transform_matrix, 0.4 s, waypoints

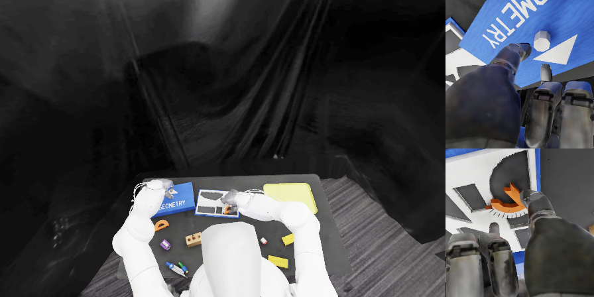R 538 -12 36, 8 4 -100, -89 -45 -8, 52, tips -51 -66 201, -49 -128 201, -22 -77 99, -3 -78 93, 16 -85 82. L 625 328 89, 0 0 -100, 99 14 0, 26, tips -48 74 197, -48 108 195, -28 75 100, -8 77 94, 9 86 86. Camera -46 25 1231, 66 -2 -75, -7 -100 -3
right matrix: 0.454 -0.888 0.075 0.538 -0.891 -0.452 0.039 -0.012 -0.001 -0.085 -0.996 0.036; gripper: 0.052; thumb: -0.051 -0.066 0.201; index: -0.049 -0.128 0.201; middle: -0.022 -0.077 0.099; ring: -0.003 -0.078 0.093; little: 0.016 -0.085 0.082
left matrix: -0.136 0.991 -0.002 0.625 0.991 0.136 -0.002 0.328 -0.002 -0.003 -1.000 0.089; gripper: 0.026; thumb: -0.048 0.074 0.197; index: -0.048 0.108 0.195; middle: -0.028 0.075 0.100; ring: -0.008 0.077 0.094; little: 0.009 0.086 0.086

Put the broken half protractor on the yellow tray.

right matrix: 0.455 -0.887 0.075 0.539 -0.890 -0.454 0.039 -0.011 -0.001 -0.085 -0.996 0.023; gripper: 0.055
left gripper: 0.029
